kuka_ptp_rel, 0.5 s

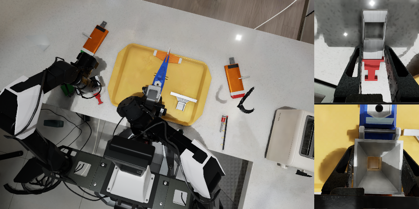R joints 64 116 -101 31 -55 42, 354 9 97, 65 0 -76, -2 -100 -1, 50. L joints -12 98 -77 47 5 -52, 322 278 12, -3 -2 -100, 65 -76 0, 26. Camera 275 -35 810, 8 3 -100, 29 -96 -1

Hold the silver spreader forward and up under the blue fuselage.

R: PTP_REL {A1 1.72, A2 0.47, A3 -8.22, A4 8.96, A5 -1.14, A6 2.08}
R: GRIP(61.6)
L: PTP_REL {A1 -5.47, A2 -4.99, A3 3.27, A4 -1.87, A5 7.54, A6 -4.67}
L: GRIP(37.2)
